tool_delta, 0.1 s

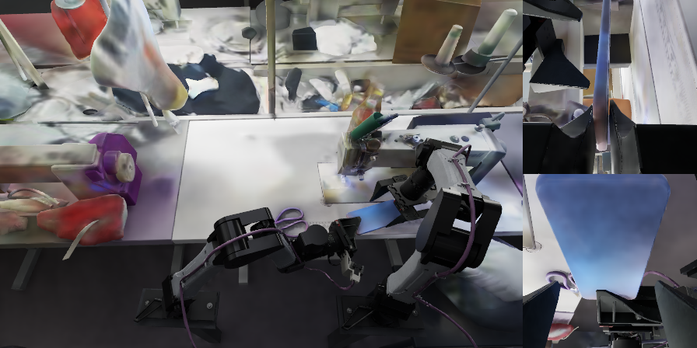R 341 781 407, -21 98 -6, 31 1 -95, 87. L 270 807 384, 95 7 31, -7 100 -1, 9. Camera 889, -2 82 57, 100 2 0

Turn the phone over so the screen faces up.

R500500500500500500501 L500482500505500500491
